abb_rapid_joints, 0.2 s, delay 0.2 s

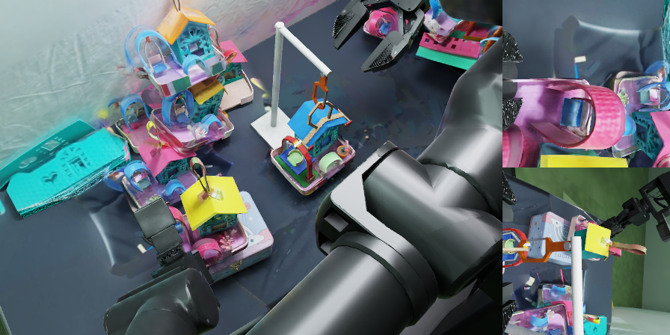R joints 47 -115 -8 -126 -61 -18 21, 304 -98 305, 6 86 -50, 99 -9 -4, 58. L joints -2 98 -51 -127 88 11 23, 286 355 128, 43 -12 -90, -24 -97 1, 3. Camera -22 469 1084, 33 -33 -89, -70 -71 0
T_ROB_R: MoveAbsJ [46.5,-115.4,-7.5,-126.0,-61.1,-18.5,21.3], vmax, fine, tool0;
T_ROB_R: g_MoveTo 58.0;
T_ROB_L: MoveAbsJ [-1.9,97.7,-50.7,-127.5,87.9,10.8,22.6], vmax, fine, tool0;
T_ROB_L: g_MoveTo 2.6;

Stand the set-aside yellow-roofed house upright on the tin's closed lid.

T_ROB_R: g_MoveTo 58.4;
T_ROB_L: MoveAbsJ [-2.3,93.9,-48.8,-128.2,85.3,15.2,24.8], vmax, fine, tool0;
T_ROB_L: g_MoveTo 0.0;
